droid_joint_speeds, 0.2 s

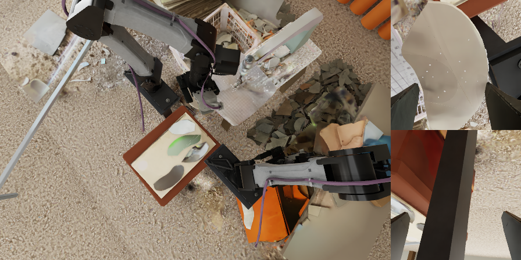R joints -35 119 30 -14 -5 -14, 103 -295 -112, -13 20 -97, -38 -91 -14, 87. L joints -49 73 43 -64 18 63, 84 96 72, -27 -17 -95, -90 39 19, 61. Camera -91 -108 747, 12 13 -98, 74 -68 0

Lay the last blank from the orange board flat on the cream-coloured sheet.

[-0.57, 0.60, 0.16, 0.48, 0.11, 0.10, 0.00, -0.72, 0.20, 0.12, 0.19, -0.06, -0.19, 0.76]
